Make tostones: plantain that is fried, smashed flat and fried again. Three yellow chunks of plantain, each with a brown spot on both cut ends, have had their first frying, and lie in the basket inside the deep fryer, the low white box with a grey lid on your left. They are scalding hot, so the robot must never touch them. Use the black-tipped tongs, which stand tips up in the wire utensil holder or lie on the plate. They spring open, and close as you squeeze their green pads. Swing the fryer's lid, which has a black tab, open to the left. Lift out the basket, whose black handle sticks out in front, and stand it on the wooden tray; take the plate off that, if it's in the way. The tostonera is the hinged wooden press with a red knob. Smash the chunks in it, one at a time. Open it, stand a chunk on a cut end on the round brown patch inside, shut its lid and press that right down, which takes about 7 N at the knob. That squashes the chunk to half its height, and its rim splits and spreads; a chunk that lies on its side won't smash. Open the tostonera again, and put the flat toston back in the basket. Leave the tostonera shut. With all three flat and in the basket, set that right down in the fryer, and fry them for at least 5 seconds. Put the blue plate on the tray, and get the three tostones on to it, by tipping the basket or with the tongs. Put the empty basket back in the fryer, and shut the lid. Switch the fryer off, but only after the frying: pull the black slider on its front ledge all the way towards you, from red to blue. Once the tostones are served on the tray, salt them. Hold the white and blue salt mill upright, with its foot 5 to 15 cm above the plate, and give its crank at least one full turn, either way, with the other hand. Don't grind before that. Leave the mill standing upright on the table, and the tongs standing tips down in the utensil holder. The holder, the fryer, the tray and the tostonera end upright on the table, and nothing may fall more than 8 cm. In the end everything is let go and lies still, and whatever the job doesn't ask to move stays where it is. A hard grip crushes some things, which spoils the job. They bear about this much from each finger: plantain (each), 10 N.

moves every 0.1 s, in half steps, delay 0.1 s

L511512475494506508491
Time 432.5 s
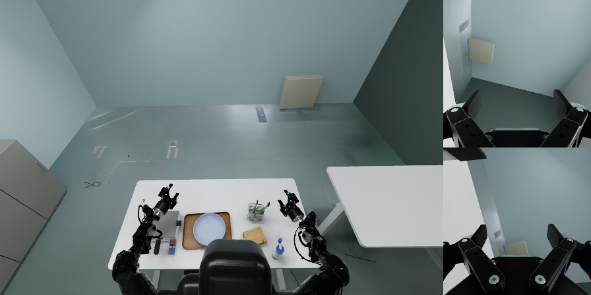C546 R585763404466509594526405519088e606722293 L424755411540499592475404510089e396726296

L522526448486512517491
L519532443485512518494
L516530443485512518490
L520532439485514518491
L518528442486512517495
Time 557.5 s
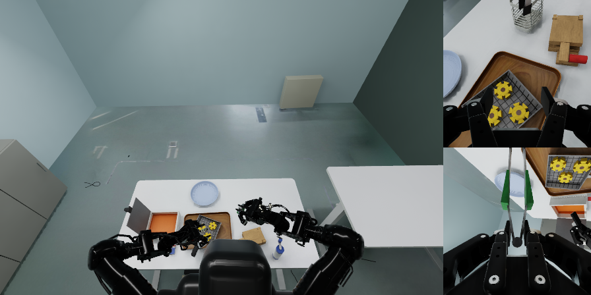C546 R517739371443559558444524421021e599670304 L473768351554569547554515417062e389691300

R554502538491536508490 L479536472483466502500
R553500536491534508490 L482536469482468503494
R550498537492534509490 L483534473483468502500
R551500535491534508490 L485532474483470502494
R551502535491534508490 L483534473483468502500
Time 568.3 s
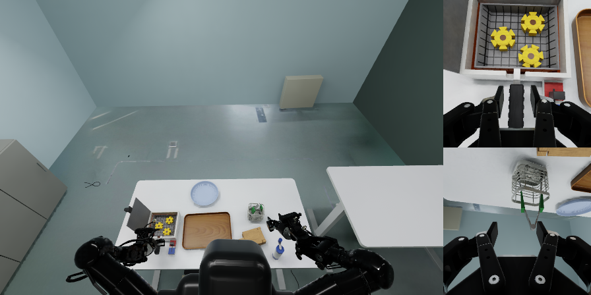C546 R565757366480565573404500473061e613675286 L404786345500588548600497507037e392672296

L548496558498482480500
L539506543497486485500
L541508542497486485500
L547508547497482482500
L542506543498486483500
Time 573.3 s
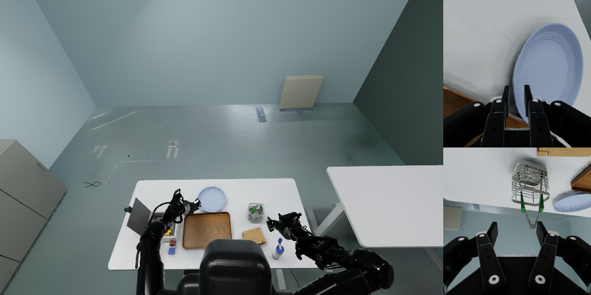C546 R565757366480565573404500473061e613675286 L456799401535581547563442552020e423708323

L507522504
L506518505
L507516504
L507516504
L506516502
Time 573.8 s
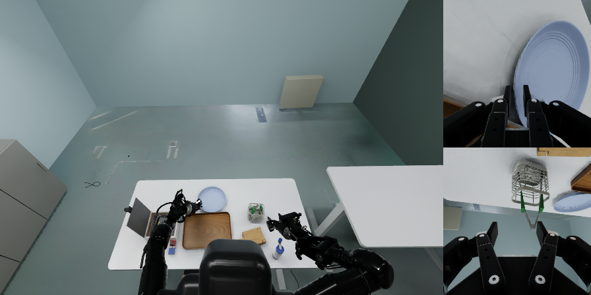C546 R565757366480565573404500473061e613675286 L458803403535581547563443552019e429715322

L504514501
L504508498498500499481
L501504498498500499481
L498504499500500500492
hold
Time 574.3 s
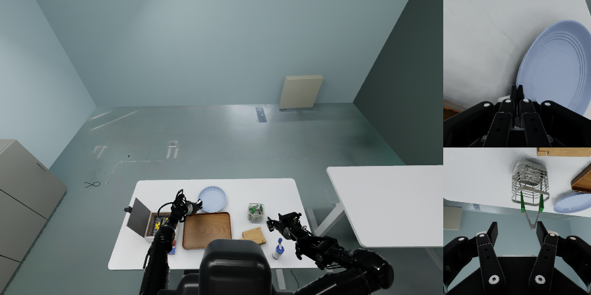C546 R565757366480565573404500473061e613675286 L459805404535581547563443552004e432719321

hold
hold
hold
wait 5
L498470499
L498440499
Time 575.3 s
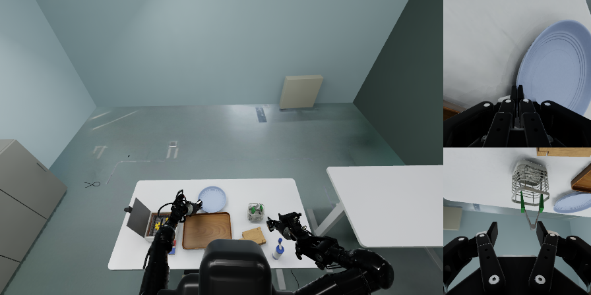C546 R565757366480565573404500473061e613675286 L458805403535581546563443553004e431717321

L494420498
L491424492503502500497
L487454466
L481478445500504500497
L480492434498506499497
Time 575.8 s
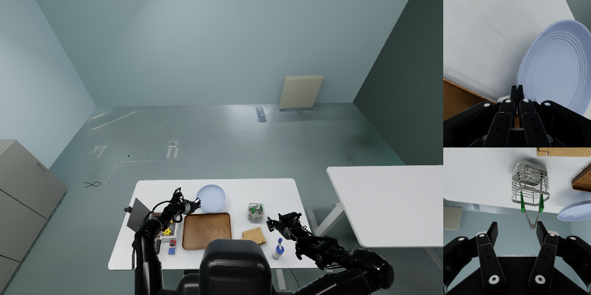C546 R565757366480565573404500473061e613675286 L457792397536582546564443551004e418700322

L479490438501504498497
L479492435501504498497
L480492434500506500497
L485492464
L488492464
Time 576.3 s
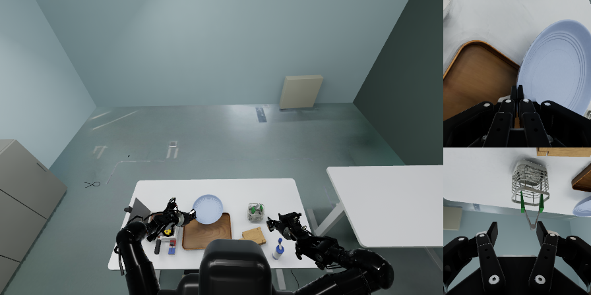C546 R565757366480565573404500473061e613675286 L452792380538582543567444548004e407692316

L487492447503504500497
L482496431501506498497e454486464
L487494463e470494477
L486498460500500497497
L485498446500504500497
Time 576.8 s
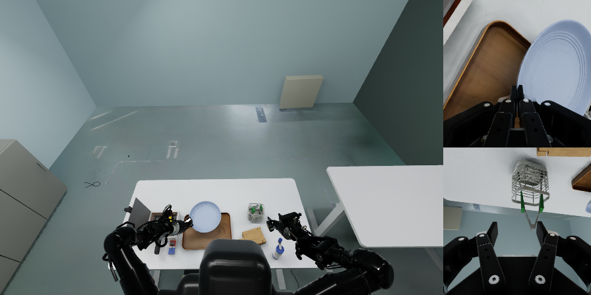C546 R565757366480565573404500473061e613675286 L448791368540581542568443546004e399689311

L481498435500504500497
L490492465
L493512481
L496526486501502498497
L495534478
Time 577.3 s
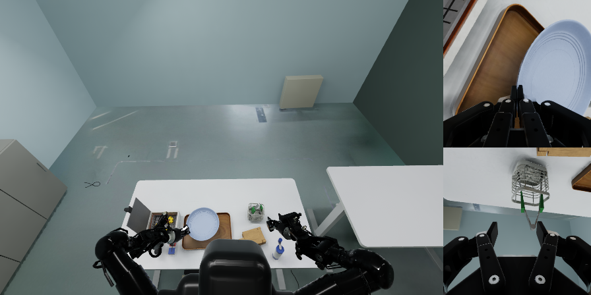C546 R565757366480565573404500473061e613675286 L445793357541581542569443544004e395688306

L498528483
L501514493
L503514497
L503514503
L504516501
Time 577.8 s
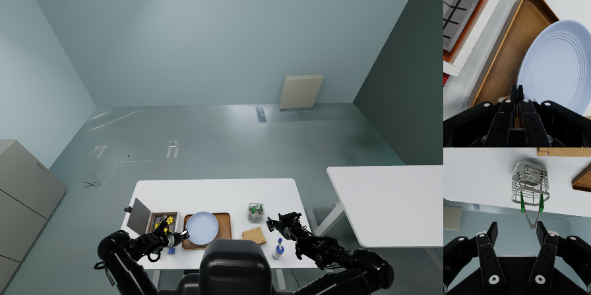C546 R565757366480565573404500473061e613675286 L444799354541581541569443544004e395692307

L506514502
L506512502
L506512502
L505510504
L506504502502502501517
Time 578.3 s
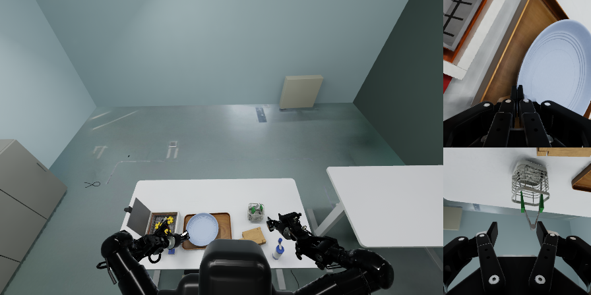C546 R565757366480565573404500473061e613675286 L444803354541582541570443544004e396695308

L506498502502502501517
L506498502500502500512
L505498504
L503498503
L503498503
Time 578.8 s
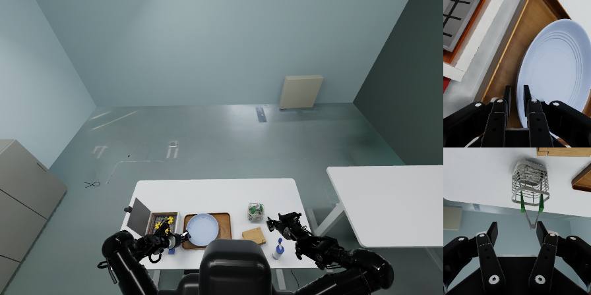C546 R565757366480565573404500473061e613675286 L444803354541582541570443543019e396695309

hold
hold
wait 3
L480464481
L460428464502500501500
L441432471506504515505
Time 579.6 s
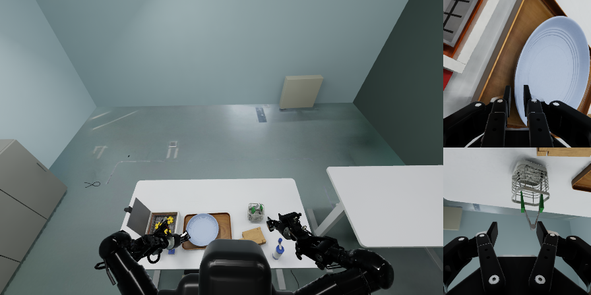C546 R565757366480565573404500473061e613675286 L443799351541582540571444542019e394692306

L439450486509510523505
L441462492511516527508
L440468494510516532505
L440470494510516532508
L443470494511518530505
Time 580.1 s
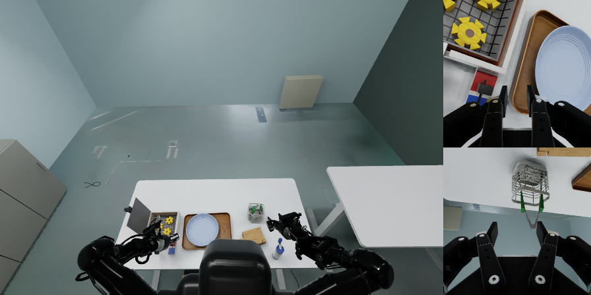C546 R565757366480565573404500473061e613675286 L427788347526587541587461528029e389679296

L440470494510516532508
L443470494510516532505
L447472495510516529508e483488455
L452478491508514525505e483496457
L465484495507508516500
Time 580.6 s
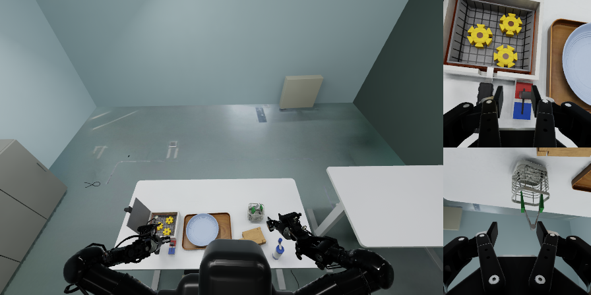C546 R565757366480565573404500473061e613675286 L412782345507589546599487510040e386674288

L475502495504504511500
L477514496502504507500
L477518494499504507500
L481516495501502506500
L485514496501502506500
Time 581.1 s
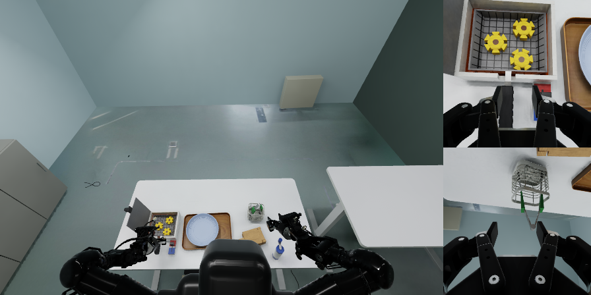C546 R565757366480565573404500473061e613675286 L406782344502587549600495505041e385674285

L485514493499502504500
L487512494501502506500
L488512495502502504500
L490512494
L491508495
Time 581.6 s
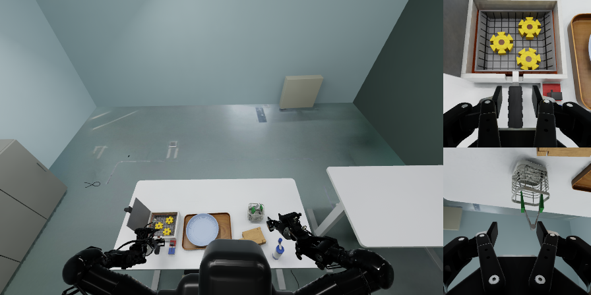C546 R565757366480565573404500473061e613675286 L403785344499587550600499503041e385675287

L495504496
L498502496
L498502496
L500502497
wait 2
L500522497
L500538497
L501540496
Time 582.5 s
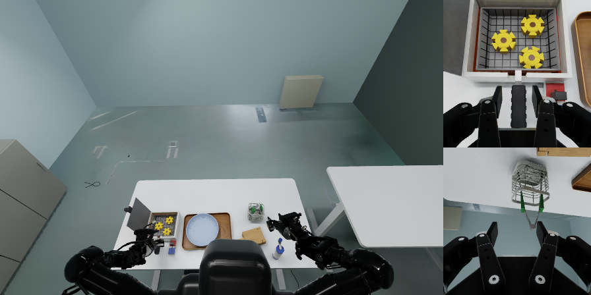C546 R565757366480565573404500473061e613675286 L402787344499586550600499503041e386676289

L503524497
L503520500
L503518503
L503520500
L502518501
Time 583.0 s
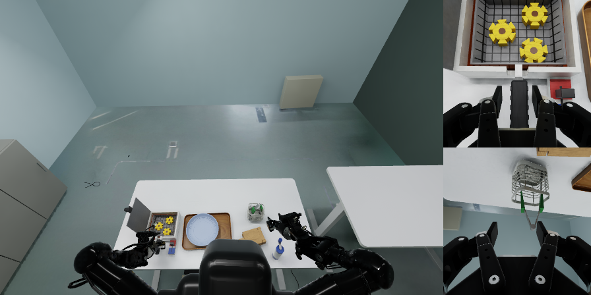C546 R565757366480565573404500473061e613675286 L402794344499587550600499503041e387680294

L502516501
L502514501
L502514501
L502510501
L503506503499502502460
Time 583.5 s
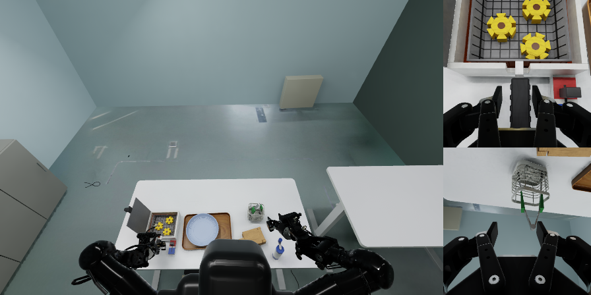C546 R565757366480565573404500473061e613675286 L402797343499587550600500503041e388683297

L503500503500502500460
L503500503502500501472
L500498503502500501477
L503498503500500500477
L503498503500500500477
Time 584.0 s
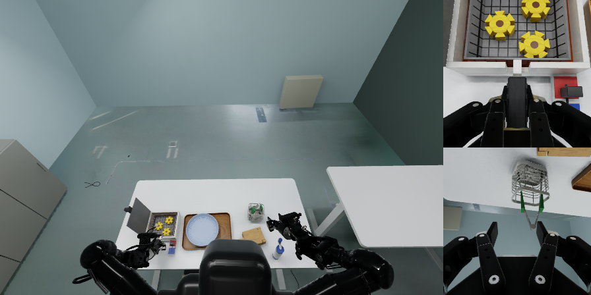C546 R565757366480565573404500473061e613675286 L402798343498587549600500503023e388683297

hold
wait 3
L500476503
L500452500
L496434502
L496428505
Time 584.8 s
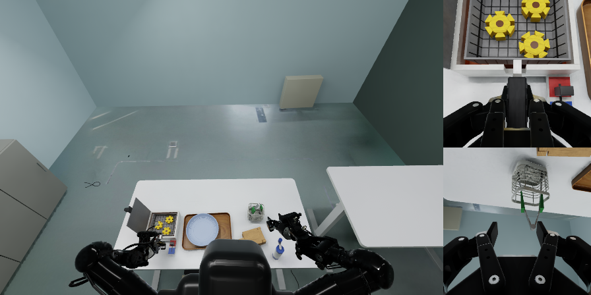C546 R565757366480565573404500473061e613675286 L403792343499587548600501502023e387679293

L516426508504500495490
L535426508503502490490
L555448506503502487490
L566472508503502484490
L574488502500504484490
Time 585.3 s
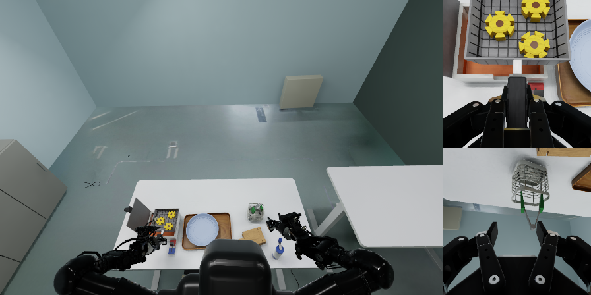C546 R565757366480565573404500473061e613675286 L411777344505587549600494501023e384672281

L545496499499504492490
L545498493499504492490e501506508
L561496496499504486490e503506513
L573494493498504483490
L542498493499502492490
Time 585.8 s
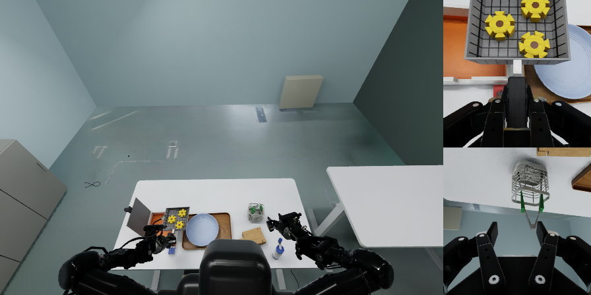C546 R565757366480565573404500473061e613675286 L426775344517585550598482498023e385673285

L545502493499502489490
L560504493498500483490
L573504491498500480490
L573510488498498477490
L572514485499496476490
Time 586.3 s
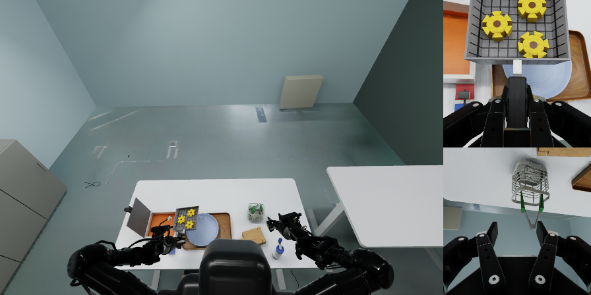C546 R565757366480565573404500473061e613675286 L441774344529581551595468498023e388674291

L568516481498496477490
L571516481496496476490
L571516484496496476490
L569516482496496476490
L569518482498494475490e505566525
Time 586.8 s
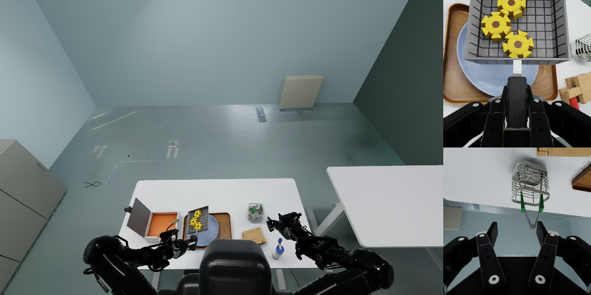C546 R565757366480565573404500473061e613675286 L459776342543573553585448503023e391683301

L571520484499492470490e503582518
L545522483497494479490
L528524485497490479490
L527520496503484471490
L515530492503482469490e486590470
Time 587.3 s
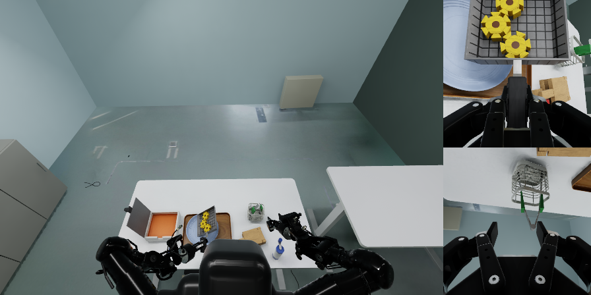C546 R565757366480565573404500473061e613675286 L472779341554561558571430508023e392698304

L503534490502480470490e480590452
L491534489500478472490
L491530489502482470490
L491520489503488469490
L491514489506494468490e489552436
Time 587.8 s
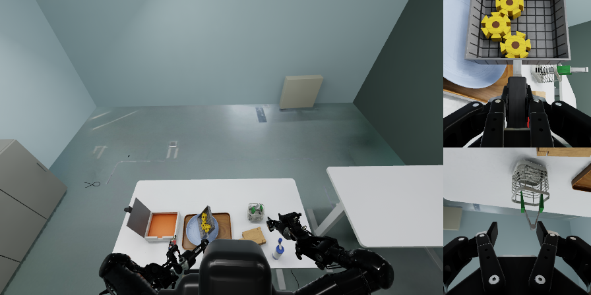C546 R565757366480565573404500473061e613675286 L473783341559541570546412513023e390717295

L495510493506498474490e492546441
L496514492502498478490
L509508495501498483490
L516502500503500484490
L520498501504500485490e510534469
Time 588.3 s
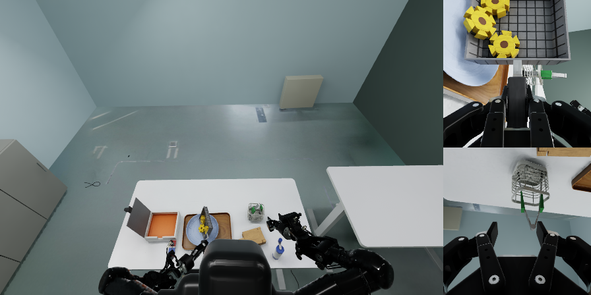C546 R565757366480565573404500473061e613675286 L474784340564524573526404509023e389727285

L517500501503500487490e510536464
L517506496500500487490
L517502498502500488490
L519492503503500487490
L519490503503500487490e513528469
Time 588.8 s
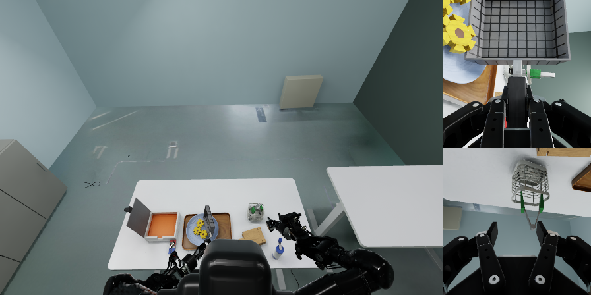C546 R565757366480565573404500473061e613675286 L478783342566514573515401505023e392734280

L517490501503500487490e512530463
L514496496500498487490
L511498496501500493490
L505498497
hold
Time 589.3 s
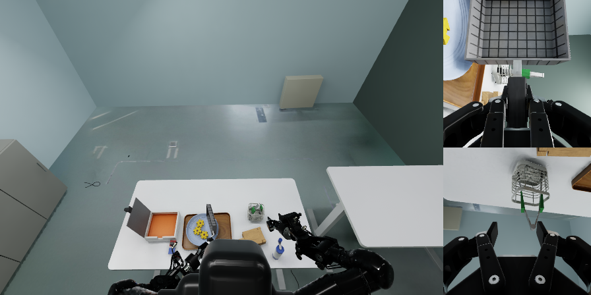C546 R565757366480565573404500473061e613675286 L482781343567506574507400502023e394738277

hold
L503482497494506513490
L505462497490510528490
L494452501495510535490
L483462502496510533490e461432512
L467476501497510534490e465432505
